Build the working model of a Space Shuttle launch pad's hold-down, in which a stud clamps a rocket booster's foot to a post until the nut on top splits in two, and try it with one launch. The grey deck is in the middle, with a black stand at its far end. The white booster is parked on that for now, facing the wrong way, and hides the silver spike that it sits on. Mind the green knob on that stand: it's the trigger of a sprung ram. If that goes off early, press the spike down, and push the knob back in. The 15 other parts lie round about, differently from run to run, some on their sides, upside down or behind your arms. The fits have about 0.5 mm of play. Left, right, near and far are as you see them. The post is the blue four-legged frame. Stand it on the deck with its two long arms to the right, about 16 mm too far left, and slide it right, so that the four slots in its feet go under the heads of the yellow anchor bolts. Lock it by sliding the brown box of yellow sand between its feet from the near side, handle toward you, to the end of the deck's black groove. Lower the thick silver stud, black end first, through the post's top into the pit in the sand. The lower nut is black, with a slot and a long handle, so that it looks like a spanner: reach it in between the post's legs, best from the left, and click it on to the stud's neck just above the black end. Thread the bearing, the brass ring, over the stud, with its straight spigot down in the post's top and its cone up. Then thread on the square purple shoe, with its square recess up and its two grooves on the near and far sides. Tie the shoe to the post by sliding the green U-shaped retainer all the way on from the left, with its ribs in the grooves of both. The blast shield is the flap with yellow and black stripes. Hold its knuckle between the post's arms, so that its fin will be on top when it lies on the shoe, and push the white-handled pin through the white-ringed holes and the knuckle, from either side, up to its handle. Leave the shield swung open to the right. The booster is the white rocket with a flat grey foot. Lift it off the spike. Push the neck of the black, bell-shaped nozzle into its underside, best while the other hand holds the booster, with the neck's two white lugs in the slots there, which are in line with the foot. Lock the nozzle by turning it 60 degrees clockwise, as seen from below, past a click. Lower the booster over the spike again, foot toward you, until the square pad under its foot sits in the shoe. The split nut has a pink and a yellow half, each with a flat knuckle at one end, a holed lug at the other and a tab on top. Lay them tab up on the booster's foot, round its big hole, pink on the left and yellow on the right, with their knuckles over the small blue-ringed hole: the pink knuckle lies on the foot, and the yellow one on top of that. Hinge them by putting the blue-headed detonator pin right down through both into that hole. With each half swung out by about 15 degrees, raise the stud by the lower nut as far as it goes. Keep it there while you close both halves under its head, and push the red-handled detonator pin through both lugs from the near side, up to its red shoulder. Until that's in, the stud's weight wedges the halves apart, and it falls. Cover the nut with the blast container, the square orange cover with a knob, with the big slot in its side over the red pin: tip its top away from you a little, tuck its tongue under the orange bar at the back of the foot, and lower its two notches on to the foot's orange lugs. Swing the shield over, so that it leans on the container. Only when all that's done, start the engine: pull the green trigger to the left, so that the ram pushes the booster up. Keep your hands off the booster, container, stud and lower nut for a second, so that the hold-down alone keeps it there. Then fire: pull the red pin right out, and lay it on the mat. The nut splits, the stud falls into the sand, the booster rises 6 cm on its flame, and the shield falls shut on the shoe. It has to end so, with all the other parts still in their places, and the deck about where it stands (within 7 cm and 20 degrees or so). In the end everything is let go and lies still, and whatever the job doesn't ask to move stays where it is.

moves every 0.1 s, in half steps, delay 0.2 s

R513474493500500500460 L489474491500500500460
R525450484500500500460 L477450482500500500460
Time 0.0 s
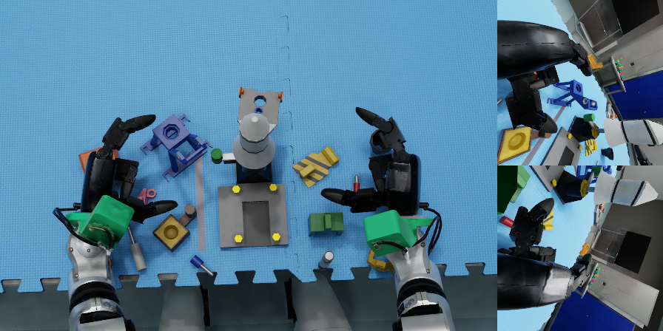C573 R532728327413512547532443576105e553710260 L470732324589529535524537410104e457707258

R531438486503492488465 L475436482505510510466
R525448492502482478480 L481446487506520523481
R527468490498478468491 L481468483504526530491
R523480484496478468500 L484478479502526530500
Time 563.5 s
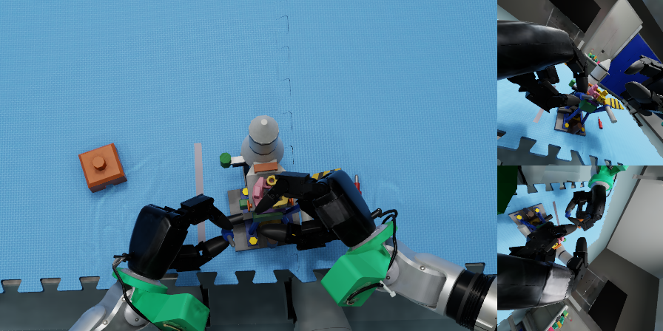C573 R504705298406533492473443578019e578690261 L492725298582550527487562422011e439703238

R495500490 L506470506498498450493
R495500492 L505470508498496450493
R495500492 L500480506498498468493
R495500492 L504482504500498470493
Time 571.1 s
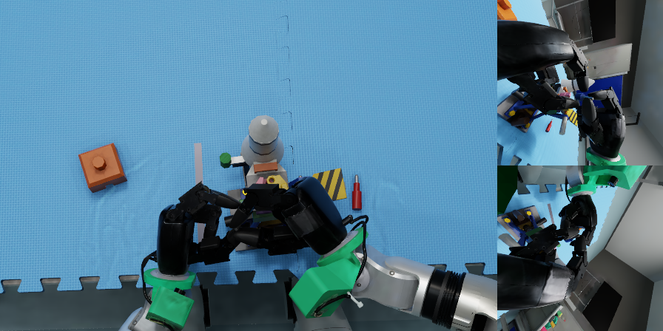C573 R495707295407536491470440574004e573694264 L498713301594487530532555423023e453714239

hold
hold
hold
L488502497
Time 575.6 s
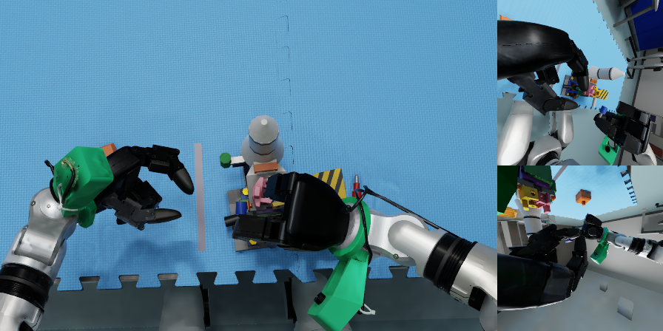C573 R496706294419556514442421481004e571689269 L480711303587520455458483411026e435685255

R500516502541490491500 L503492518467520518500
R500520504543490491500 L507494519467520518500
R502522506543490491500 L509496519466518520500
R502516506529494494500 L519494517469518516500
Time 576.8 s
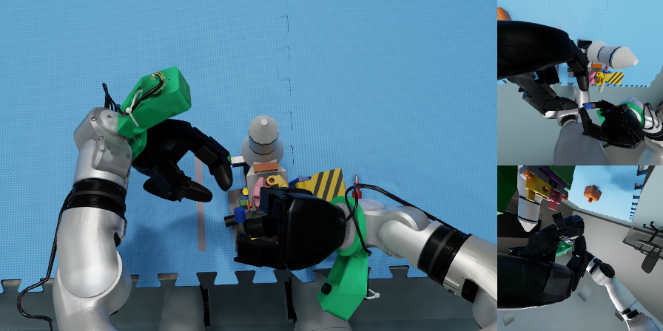C573 R496712294422556527440442445004e569688271 L490710305561510421441440446027e459680275

R500496504 L508490501
R500496504 L506490504
R500496504 L500490506
L500488506
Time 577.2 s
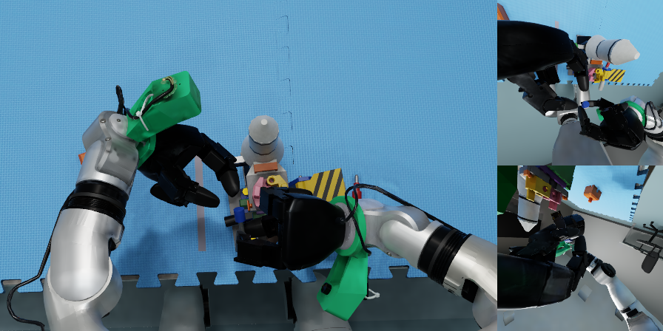C573 R496712294422556528440443445004e569688271 L492710304560510420441438448027e457680275

L500488506
L499488508
L497490508
L497490508
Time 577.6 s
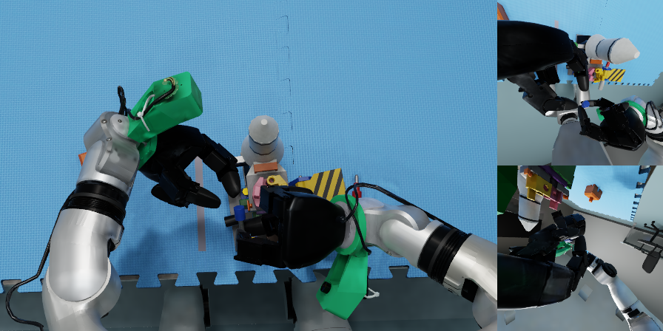C573 R496711294422555528440442445004e569688271 L492710303560510420441438448027e457680275

L497488508
L497488508
L497488508
L497488508
L497488508
L497488508
L506486500
L513484493
L513484493
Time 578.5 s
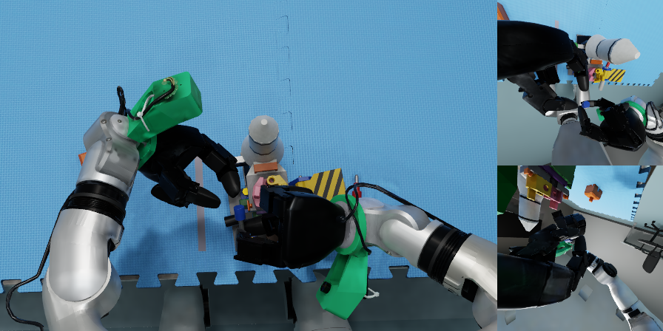C573 R496711294421555528440442445004e569688271 L492711304560510421441438448027e457680274

L517482493500500496500
L512482497
L510482497
L510482499502496496500
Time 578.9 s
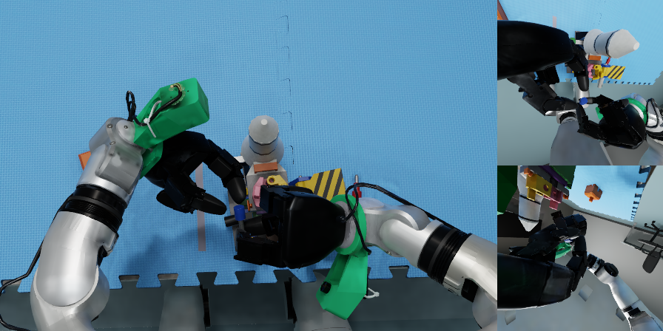C573 R496711294421555528440442445004e569688271 L494710301559510420441438448027e454680273

L510486499502496496500
L510488497502496496500
L508488497500494496500
L506486500500494496500
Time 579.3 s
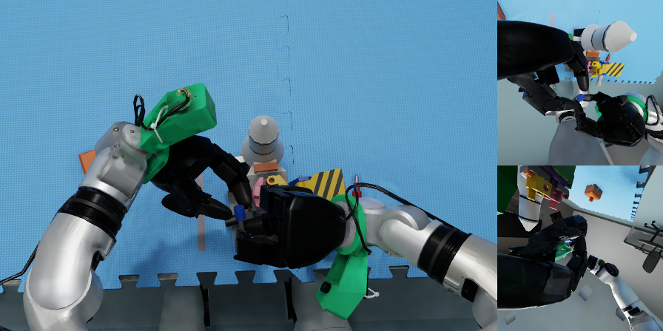C573 R496711294421555528440442445004e569688271 L496710299559511420441438448027e452679273

L504484504500496494500
L499486508502496496500
L499486510502496496500
L499486510502496496500
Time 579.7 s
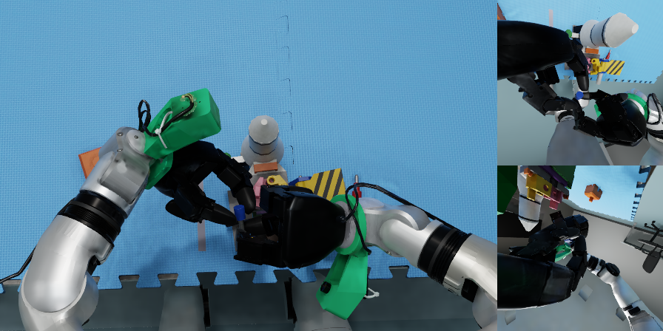C573 R496711294421555528440442445004e569688271 L497710298559511420441438448027e451680272

L499486510500496496500
L499486508502496496500
L499486508502496496500
L499486508502496496500
L499486510502496496500
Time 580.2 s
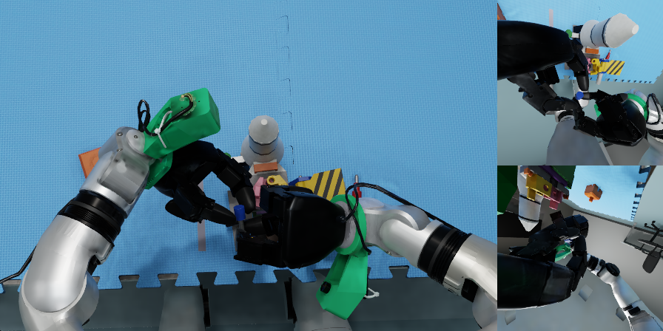C573 R496711294421555528440442445004e569688271 L497710298559511420441438448027e451680272

L499486510500496496500
L499486510500496496500
L499486510502496496500
L499486508502496496500
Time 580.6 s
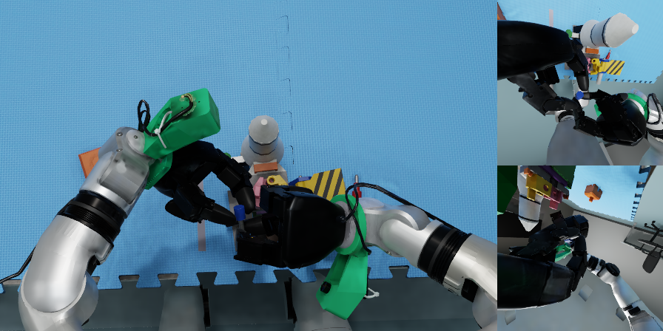C573 R496711294421555528440442445004e569688271 L497710298559511420441438448027e451680272

L499486508502496496500
L501482512506492496500
L501480516508490499500
L501480514506490496500
